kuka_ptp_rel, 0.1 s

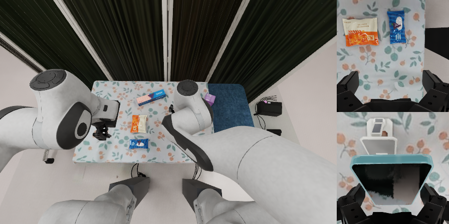R joints 21 -6 3 -144 -4 141 9, 429 -68 172, 6 -3 -100, -45 -89 1, 75. L joints 0 -41 1 -154 0 113 45, 328 251 299, 0 -1 -100, -100 0 0, 85. Camera 166 -1 855, 40 1 -92, 4 -100 1

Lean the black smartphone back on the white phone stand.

R: PTP_REL {A1 0.09, A2 0.33, A3 0.20, A4 0.32, A5 -0.57, A6 0.13, A7 0.70}
R: GRIP(34.6)
